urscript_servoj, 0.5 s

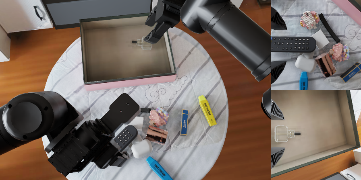R joints -69 -18 60 -58 1 44 72, 623 -95 80, 11 40 -91, 96 -27 0, 55. L joints -64 44 -74 -124 136 69 72, 290 63 79, 14 -21 -97, -83 -56 0, 65. Camera 157 28 754, 38 -7 -92, -17 -99 0
servoj([-1.2080, -0.3097, 1.0448, -1.0039, 0.0216, 0.7645, 1.2487]) # right
rq_move(105) # right
servoj([-1.1251, 0.7699, -1.2891, -2.1592, 2.3814, 1.2120, 1.2484]) # left
rq_move(80) # left

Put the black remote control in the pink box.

servoj([-1.2243, -0.3199, 1.0443, -1.0343, 0.0208, 0.7905, 1.2681]) # right
servoj([-1.1758, 0.7808, -1.3392, -2.1724, 2.3599, 1.1815, 1.2011]) # left
rq_move(83) # left
